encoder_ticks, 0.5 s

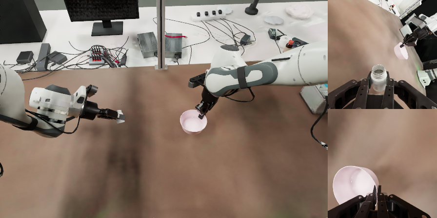R joints 22 30 10 -105 11 133 -14, 519 -152 98, -14 20 -97, 58 -78 -24, 4. L joints 2 21 -19 -127 -83 131 83, 511 212 131, 6 -86 -51, -49 -47 74, 34. Camera -123 69 954, 63 -5 -78, -7 -100 0
2302,2387,2167,848,2178,3564,1891,4,2069,2289,1834,597,1098,3544,2988,34

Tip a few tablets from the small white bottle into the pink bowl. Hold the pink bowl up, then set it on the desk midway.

2372,2606,2148,1222,2141,3431,2020,0,1947,2379,1798,763,1131,3645,2576,0
